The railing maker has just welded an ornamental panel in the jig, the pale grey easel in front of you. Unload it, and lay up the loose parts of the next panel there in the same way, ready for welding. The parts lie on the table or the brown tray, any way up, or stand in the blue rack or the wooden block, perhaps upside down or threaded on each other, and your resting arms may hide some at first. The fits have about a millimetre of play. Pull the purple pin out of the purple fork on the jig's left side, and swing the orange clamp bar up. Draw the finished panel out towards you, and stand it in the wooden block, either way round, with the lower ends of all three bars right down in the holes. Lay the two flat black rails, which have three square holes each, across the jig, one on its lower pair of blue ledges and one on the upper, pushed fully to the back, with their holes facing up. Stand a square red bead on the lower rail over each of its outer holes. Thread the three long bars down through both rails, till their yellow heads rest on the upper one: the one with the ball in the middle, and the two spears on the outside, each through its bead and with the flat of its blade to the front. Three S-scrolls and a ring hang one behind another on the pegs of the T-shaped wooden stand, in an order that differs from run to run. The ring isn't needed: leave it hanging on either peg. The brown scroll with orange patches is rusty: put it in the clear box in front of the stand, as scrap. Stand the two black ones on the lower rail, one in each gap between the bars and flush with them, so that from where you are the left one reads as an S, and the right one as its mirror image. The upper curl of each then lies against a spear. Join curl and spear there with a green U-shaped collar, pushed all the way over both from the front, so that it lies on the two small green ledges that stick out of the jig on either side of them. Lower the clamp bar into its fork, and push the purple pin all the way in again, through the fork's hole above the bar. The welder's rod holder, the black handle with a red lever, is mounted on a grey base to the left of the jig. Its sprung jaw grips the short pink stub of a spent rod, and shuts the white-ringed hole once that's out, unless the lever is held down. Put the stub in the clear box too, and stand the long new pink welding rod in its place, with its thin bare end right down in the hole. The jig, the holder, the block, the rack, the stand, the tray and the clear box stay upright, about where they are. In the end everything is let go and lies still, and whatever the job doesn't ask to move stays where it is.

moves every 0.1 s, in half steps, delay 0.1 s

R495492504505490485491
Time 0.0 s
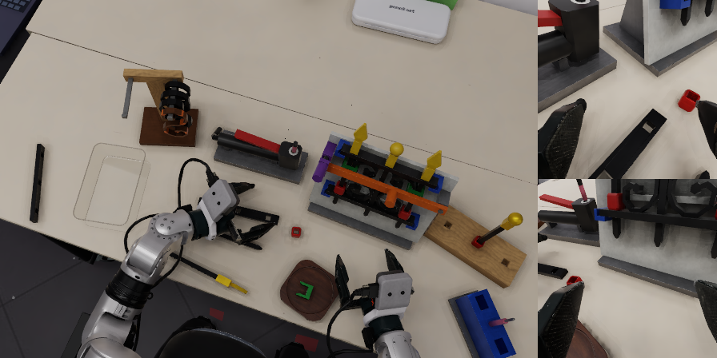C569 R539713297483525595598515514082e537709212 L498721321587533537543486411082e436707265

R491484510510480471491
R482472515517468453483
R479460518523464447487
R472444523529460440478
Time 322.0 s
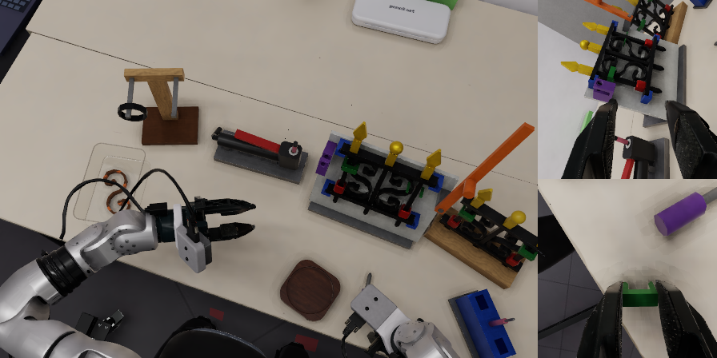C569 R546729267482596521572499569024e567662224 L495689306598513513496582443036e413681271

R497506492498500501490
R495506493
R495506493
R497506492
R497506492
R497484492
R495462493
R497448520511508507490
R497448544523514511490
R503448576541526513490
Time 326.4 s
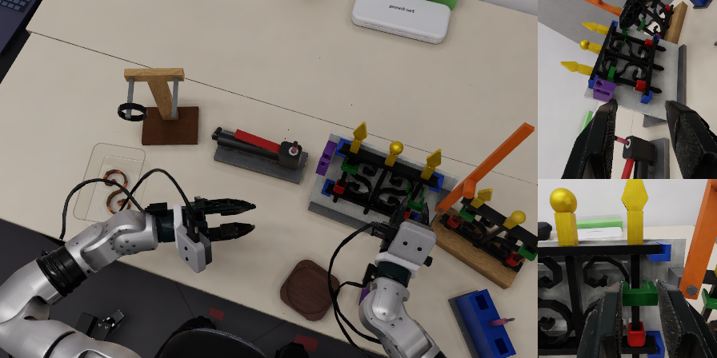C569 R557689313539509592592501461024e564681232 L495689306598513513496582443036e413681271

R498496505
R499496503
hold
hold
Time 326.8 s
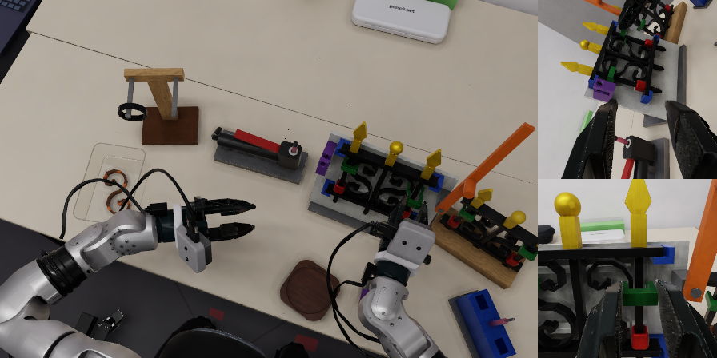C569 R557689313538508592592501462024e564682232 L495689306598513513496582443036e413681271

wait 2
R501500502
R501502502497500499490
R502502506
R503506509
R506508511
R503510509
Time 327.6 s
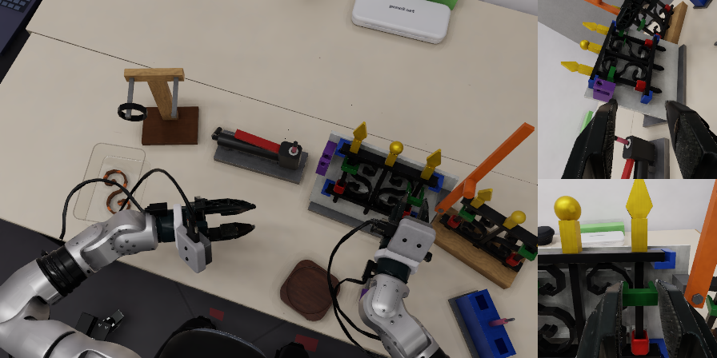C569 R557689315539507592592500461024e564682233 L495689306598513513496582443036e413681271

R503508509
R503508509
R504506511
R504506511
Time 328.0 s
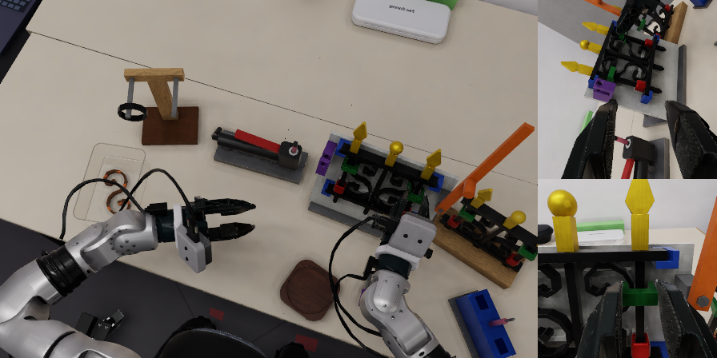C569 R558690316538508592592500461024e563682234 L495689306598513513496582443036e413681271

R504504511
R504506511
R503506509
R503506509
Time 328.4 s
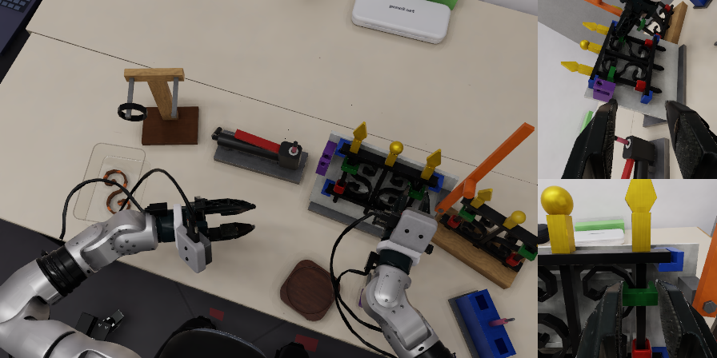C569 R559691318538509592592500461024e563683235 L495689306598513513496582443036e413681271

R503502508
R500500504
hold
R500500500
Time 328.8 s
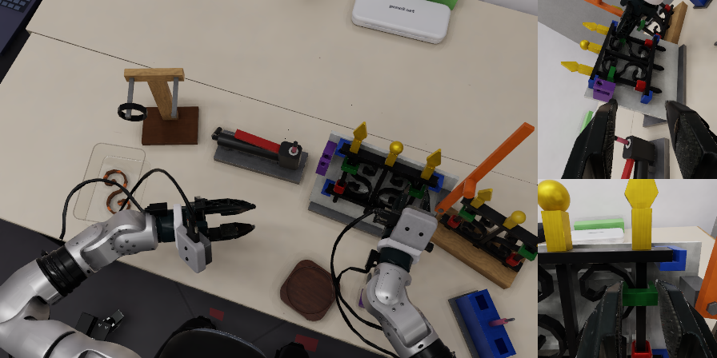C569 R559691318538509592592500461024e563683235 L495689306598513513496582443036e413681271

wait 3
R500500500500500500514
R500500500500500500511
R500500500500500500507
hold
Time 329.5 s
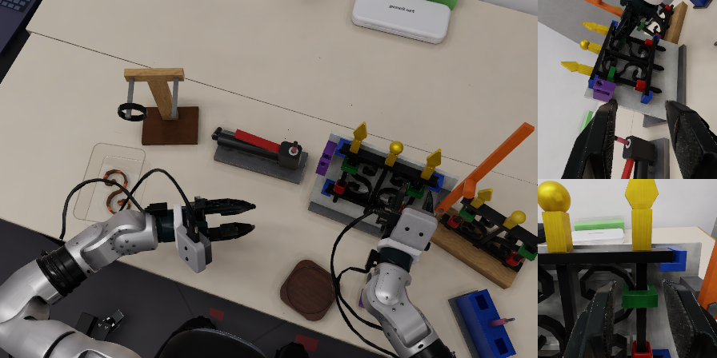C569 R559691319538508592592500461035e563683235 L495689306598513513496582443036e413681271

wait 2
R496502482
R490502467
R486492456498500501500
R486482456499502503500
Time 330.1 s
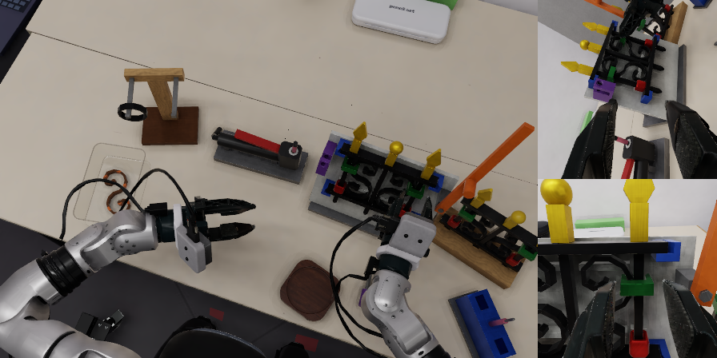C569 R558691314538508592592499462035e564681232 L495689306598513513496582443036e413681271

R499462462500502506500
R509448467499502509500
R527436464503504514505
R535432462506504521505
